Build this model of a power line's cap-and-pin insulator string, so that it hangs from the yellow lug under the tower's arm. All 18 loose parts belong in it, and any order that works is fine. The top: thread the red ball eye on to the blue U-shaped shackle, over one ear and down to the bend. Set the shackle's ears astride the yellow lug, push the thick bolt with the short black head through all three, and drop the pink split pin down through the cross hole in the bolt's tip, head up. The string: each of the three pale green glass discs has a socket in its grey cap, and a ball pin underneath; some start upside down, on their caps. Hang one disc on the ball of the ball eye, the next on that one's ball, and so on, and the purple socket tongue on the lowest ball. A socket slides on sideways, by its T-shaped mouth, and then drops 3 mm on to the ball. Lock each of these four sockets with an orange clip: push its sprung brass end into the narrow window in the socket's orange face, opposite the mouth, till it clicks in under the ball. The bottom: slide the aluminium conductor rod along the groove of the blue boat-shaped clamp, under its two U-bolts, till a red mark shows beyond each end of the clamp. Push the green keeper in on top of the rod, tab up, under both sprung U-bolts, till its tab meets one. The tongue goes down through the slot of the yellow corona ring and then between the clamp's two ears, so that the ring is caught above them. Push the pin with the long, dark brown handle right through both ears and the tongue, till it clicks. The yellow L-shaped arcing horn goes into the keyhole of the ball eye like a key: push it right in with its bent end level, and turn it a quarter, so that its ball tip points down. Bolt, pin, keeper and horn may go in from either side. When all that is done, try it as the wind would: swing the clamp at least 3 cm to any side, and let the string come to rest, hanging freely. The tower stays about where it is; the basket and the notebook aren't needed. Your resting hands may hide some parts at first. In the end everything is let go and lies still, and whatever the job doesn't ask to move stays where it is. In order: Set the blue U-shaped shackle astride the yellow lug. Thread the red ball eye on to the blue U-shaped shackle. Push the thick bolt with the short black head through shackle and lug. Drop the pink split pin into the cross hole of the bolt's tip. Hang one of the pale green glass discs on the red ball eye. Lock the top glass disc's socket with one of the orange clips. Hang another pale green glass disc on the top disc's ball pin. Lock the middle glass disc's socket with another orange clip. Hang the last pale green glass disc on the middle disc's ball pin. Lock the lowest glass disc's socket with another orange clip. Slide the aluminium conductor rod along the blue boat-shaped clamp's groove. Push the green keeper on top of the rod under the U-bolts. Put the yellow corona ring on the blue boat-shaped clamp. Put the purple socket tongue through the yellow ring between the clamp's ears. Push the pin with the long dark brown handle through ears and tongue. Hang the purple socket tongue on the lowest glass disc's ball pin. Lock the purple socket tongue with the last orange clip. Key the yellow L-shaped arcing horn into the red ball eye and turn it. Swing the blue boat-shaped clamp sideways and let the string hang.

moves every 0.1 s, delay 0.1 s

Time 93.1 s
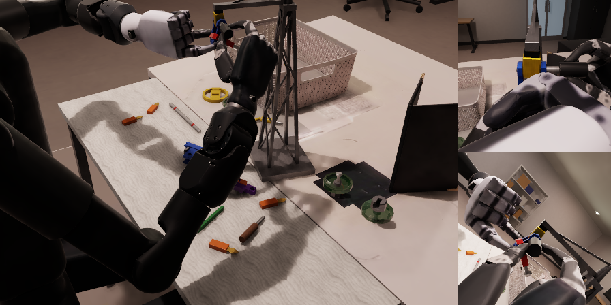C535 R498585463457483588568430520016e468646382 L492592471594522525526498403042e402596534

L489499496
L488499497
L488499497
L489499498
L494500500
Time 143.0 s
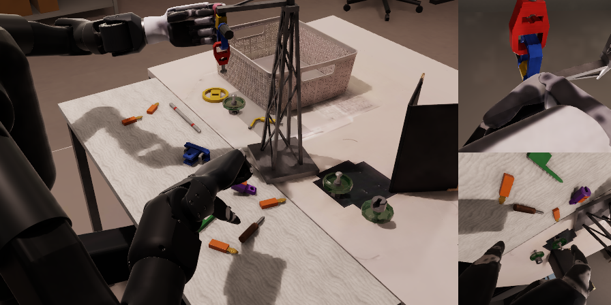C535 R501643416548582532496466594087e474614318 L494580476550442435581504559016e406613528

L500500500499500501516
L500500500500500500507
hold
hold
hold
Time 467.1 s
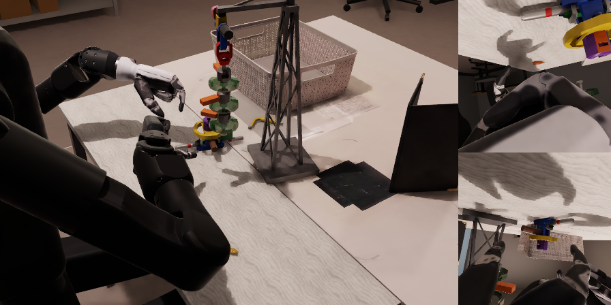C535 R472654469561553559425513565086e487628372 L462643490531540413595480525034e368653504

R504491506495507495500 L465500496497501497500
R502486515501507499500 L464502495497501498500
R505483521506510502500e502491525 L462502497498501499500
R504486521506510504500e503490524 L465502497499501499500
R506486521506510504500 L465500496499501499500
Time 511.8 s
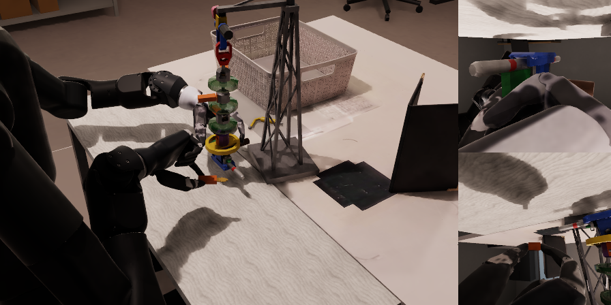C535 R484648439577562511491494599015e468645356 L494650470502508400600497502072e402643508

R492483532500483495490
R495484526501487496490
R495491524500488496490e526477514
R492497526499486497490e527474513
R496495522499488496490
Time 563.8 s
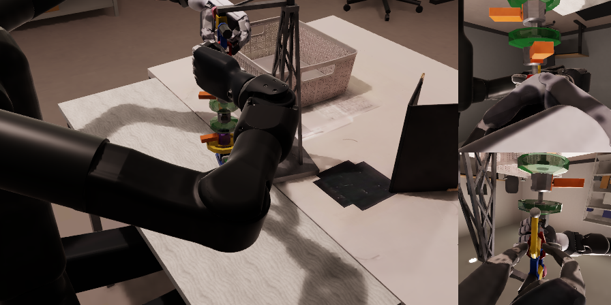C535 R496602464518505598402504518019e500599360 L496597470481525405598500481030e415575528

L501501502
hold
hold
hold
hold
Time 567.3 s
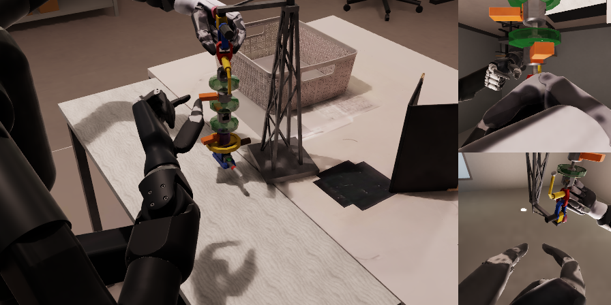C535 R484601427559467573424506564019e473616318 L496598470504525403600501504030e409571531

R498498493501503500500 L500498500500499499500
R499498493501503499500e486512496
R499497493502504499500e484515497 L500499500500498500500
R498501494502503500500 Le500489498
R498502497 Le500490498
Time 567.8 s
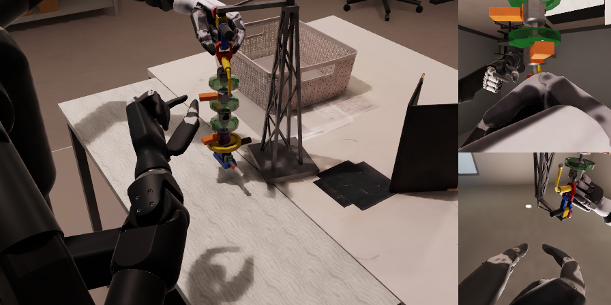C535 R483599424562464570427506568019e468620316 L496598470505526403600501506030e409569531

hold
hold
hold
hold
hold
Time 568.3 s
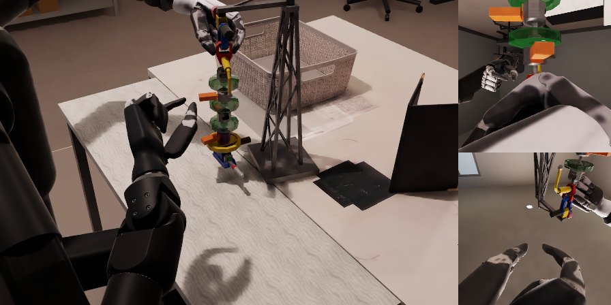C535 R483600423563464569427505569019e467620316 L496598470506526404600501506030e409567530

hold
L500500500499500500521
L500500500499500500521
L500500500500500500510
hold
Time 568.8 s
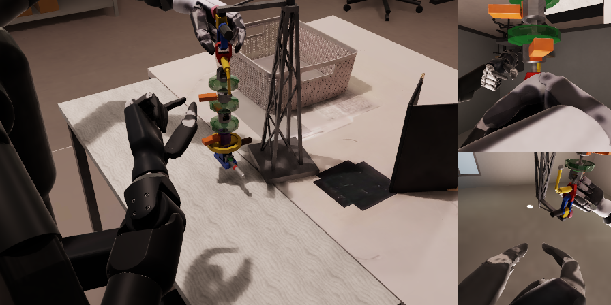C535 R483600423563464569428505569019e467620316 L496597470506525403600500506038e409567530

hold
hold
hold
hold
hold
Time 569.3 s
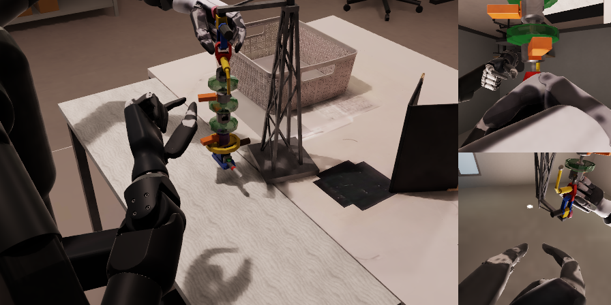C535 R483599423563464569428505569019e467620316 L496597470506525403600500506038e409567531

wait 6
L500497509
L500495518
L499496527498503497540
L498500530496506494540
L495513533495506494533
L493523534495506494517
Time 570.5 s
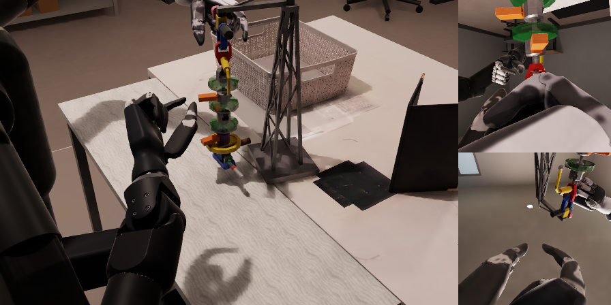C535 R483599423563464569428505569019e467620316 L495595478499523403600496498077e406570532

L492524529496505496509
L491526527498503498500e492536506
L489527526499502498500e490538506
L489525526497501498500
L487530525
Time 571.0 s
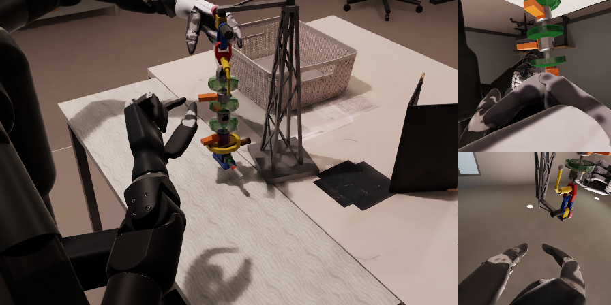C535 R483599423563464569428505569019e467620316 L490606491492520402599489490087e403585535

L486532522500501500500
L487531519e490533500
L491534513500501500500e494540497
L495536507496500499500
L496538501496501499500
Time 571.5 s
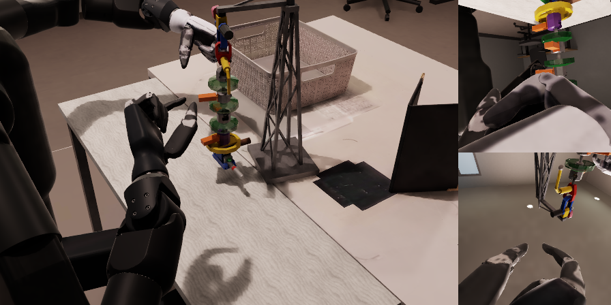C535 R483599423563464569428505569019e467620316 L485621500491521403599488488087e399601534

L497539496494500500500e500555483
L500538493492499500500
L500538491491498500500
L505534483491497503500
L510528475490496504500
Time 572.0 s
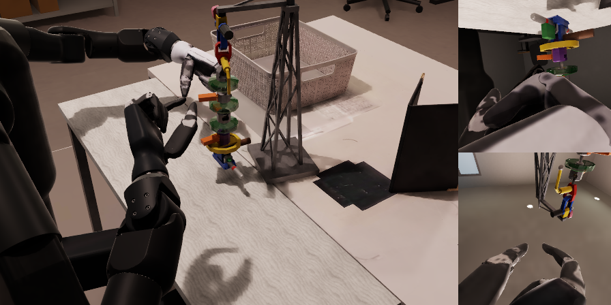C535 R483599423563464569428505569020e467620316 L485638498492512401599488491087e401621526

L511525474492496505500
L512519472494497505500e505526480
L512515474496497504500e505524480
L511508474494498502500
L509507479495498502500
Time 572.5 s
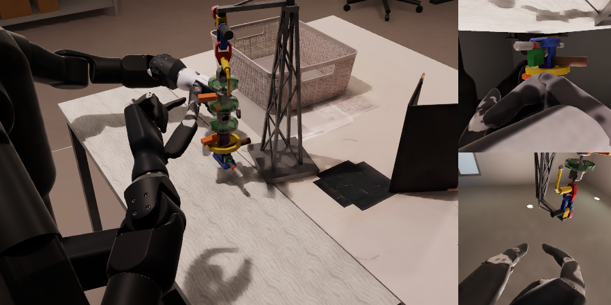C535 R483599423563464569428505569020e467620316 L490646488498504400600495497087e402631519

L506505487498499502500
L504504490499499501500
L505504491499499501500
L504505490498499501500e502510490
L504505490e502511490
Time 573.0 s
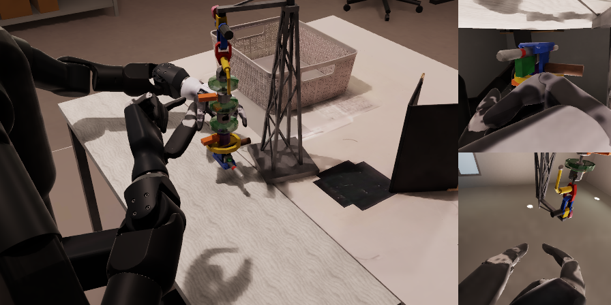C535 R483599423563464569428505569020e467620316 L494649482501501400600498501087e404634516

L503503490498499501500
L503502491
L503502492499499501500
L502502494
L501502496
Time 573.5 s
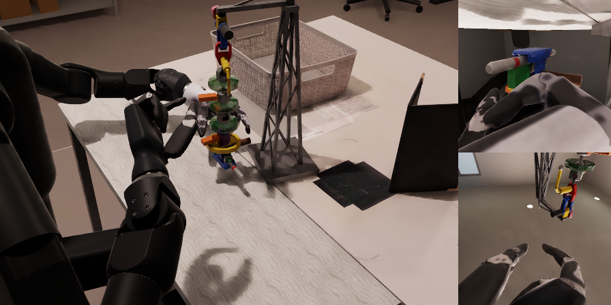C535 R483599423563464569428505569020e467620316 L495650479502498400600500502087e405637513

L500501498
hold
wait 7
L500500495500502500500
L500500491499503500500
L500500489499504500500
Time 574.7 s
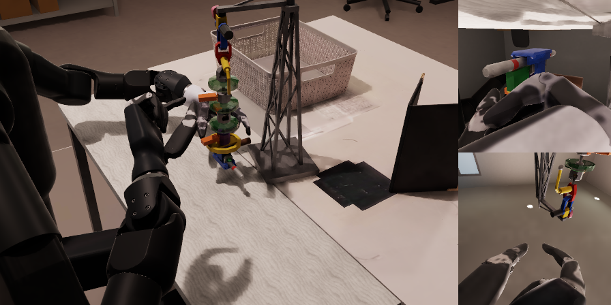C535 R483599423563464569428505569020e467620316 L495650477501498400600500501087e405637512

L499500490
L499500491
L499500492
L499500492
L499501492
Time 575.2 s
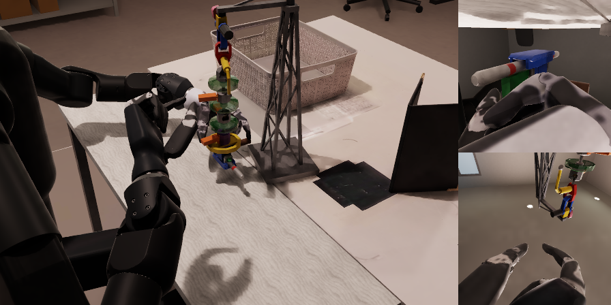C535 R483599423563464569428505569020e467620316 L495650473499497400600499499087e406638511

L499501495500500501469
L499501497500500501469
L499500499500500500485e499504497
L499500500500500500493e500503497
L499501500499500500493
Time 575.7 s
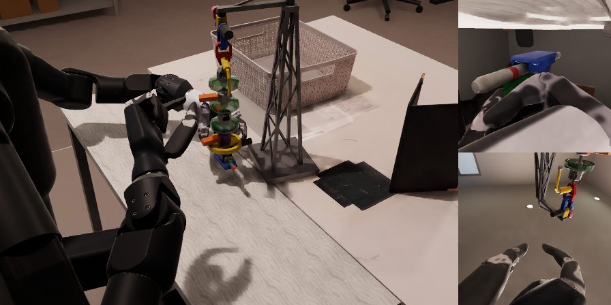C535 R483599423563464569428505569020e467620316 L495650471499498400600500499072e405639511

L499501500500501500493
hold
hold
hold
hold
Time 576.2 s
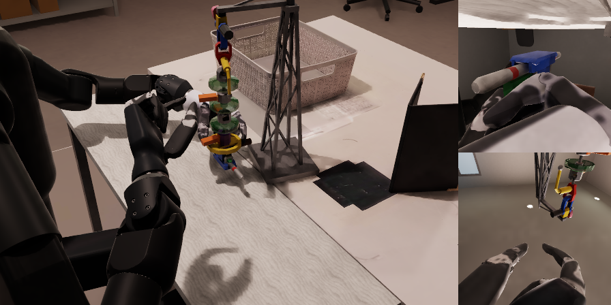C535 R483599423563464569428505569020e467620316 L495650471498497400600500498072e405639510

L500499507
L500499513
L501499519
L501499520
L501499519
L501499515
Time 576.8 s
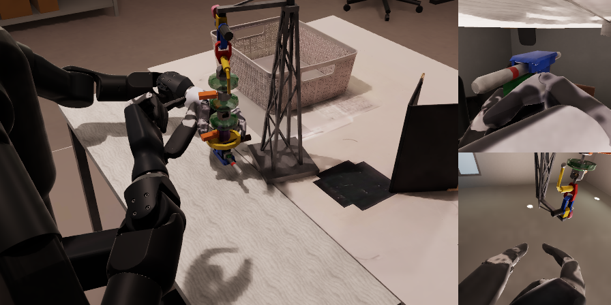C535 R483599423563464569428505569020e467620316 L495650477497497400600500497072e407637511

L501499512
L500499511
L500499512e500501499
L500499512e500502498
L502498511
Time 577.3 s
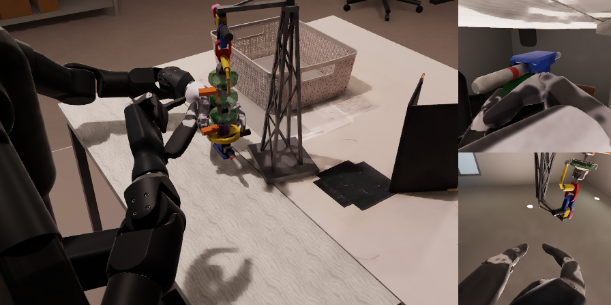C535 R483599423563464569428505569020e467620316 L495649482497498400600500497072e407636512

L501499507
L501500504
L500500503
L500500503
L500500503
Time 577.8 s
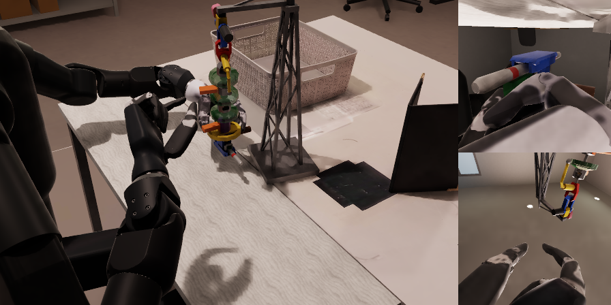C535 R483599423563464569428505569020e467620316 L495649482497497400600500497072e408636512

L500500503
L500500503
L500500503
L500500502
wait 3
L500500500500499500527
L500500500500499500527
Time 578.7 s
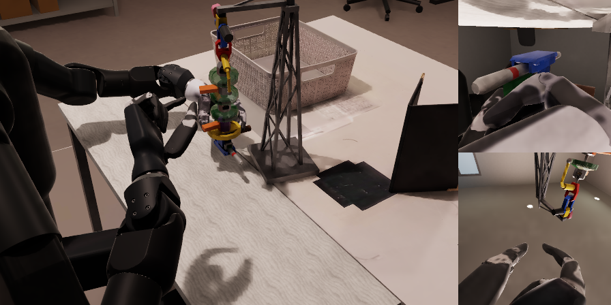C535 R483599423563464569428505569020e467620316 L495649483498497400600499498075e408636512

L500500500500500500515
hold
L501499497
L500499498
hold
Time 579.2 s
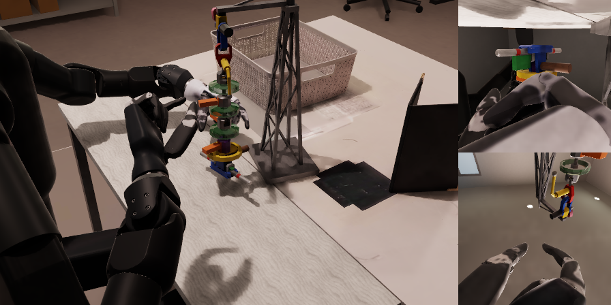C535 R483599423563464569428505569020e467620316 L495650484499497400600500499087e407636512

L500499508
L500498517
L501496529
L502493536
L497489539
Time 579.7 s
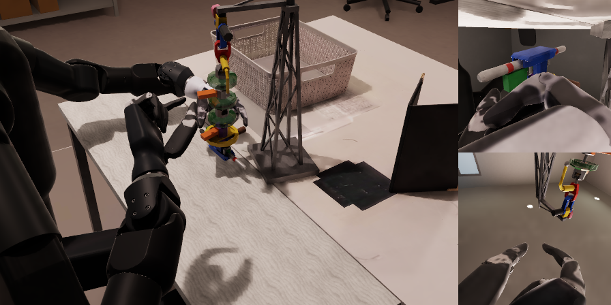C535 R483599423563464569428505569020e467620316 L494650492497497400600501497087e409633514

L492485538
L492488527
L489489523
L485488519
L484489517
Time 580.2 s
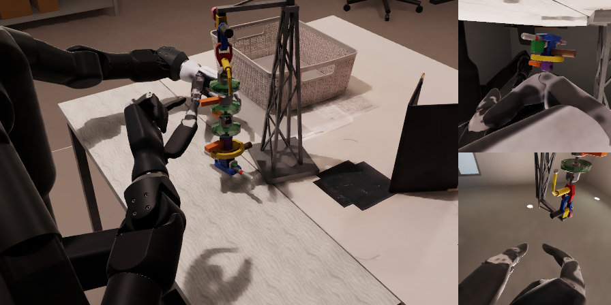C535 R483599423563464569428505569020e467620316 L490645503498498400600500498087e410627518

L488493514
L490496510
L491495509
L492494508
L493495508
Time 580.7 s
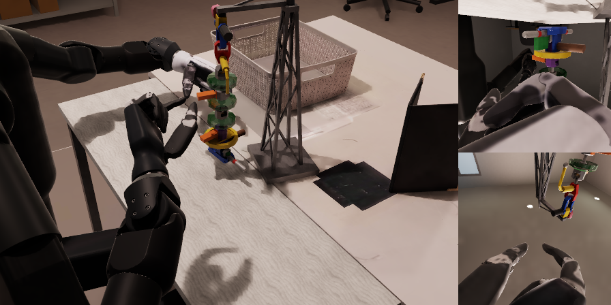C535 R483599423563464569428505569020e467620316 L484641509498498400600500498087e406626521

L494496507
L494496506
L495496506
L494496507
L496498504
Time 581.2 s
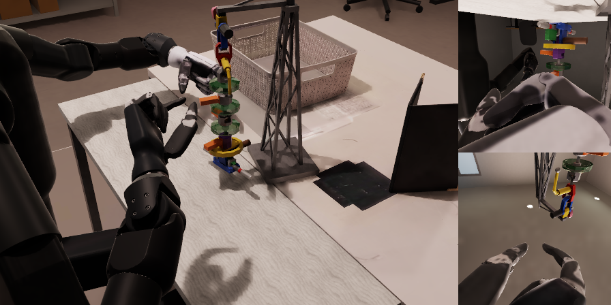C535 R483599423563464569428505569020e467620316 L482640511498498400600500498088e404625523

L498499503
hold
hold
hold
hold
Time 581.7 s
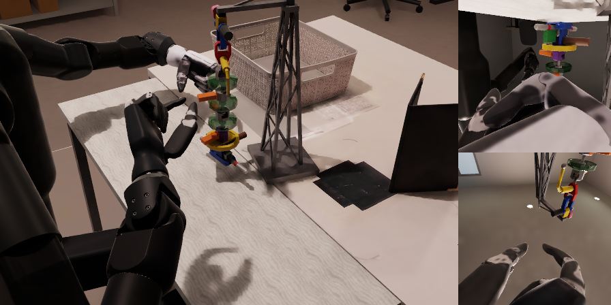C535 R483599423563464569428505569020e467620316 L481640512498498400600500498088e403625523

hold
hold
hold
hold
hold
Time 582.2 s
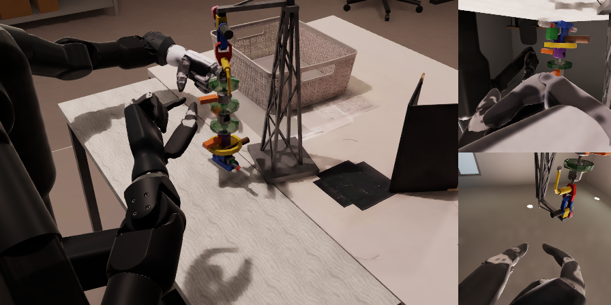C535 R483599423563464569428505569020e467620316 L481639512498498400600500498088e403625523

hold
hold
hold
hold
hold
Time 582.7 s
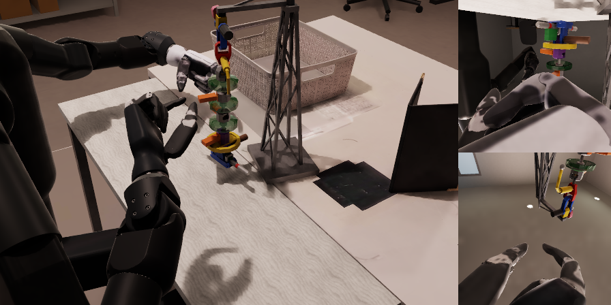C535 R483599423563464569428505569020e467620316 L481639512498498400600500498088e403625523

hold
hold
hold
hold
hold
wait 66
done
